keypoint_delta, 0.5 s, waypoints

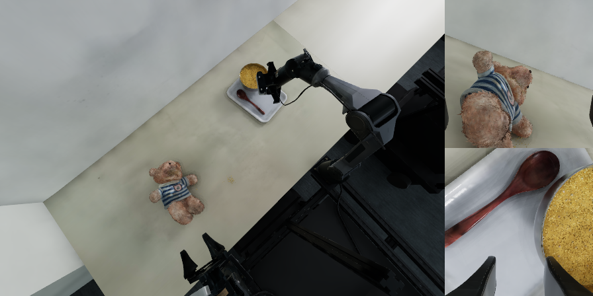R 185 707 423, -25 95 19, -16 -24 96, 32. L -88 609 -183, -59 13 79, 69 -42 59, 99. Camera 826, 0 98 21, 100 0 0

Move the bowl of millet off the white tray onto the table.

R481479546550506504505505495
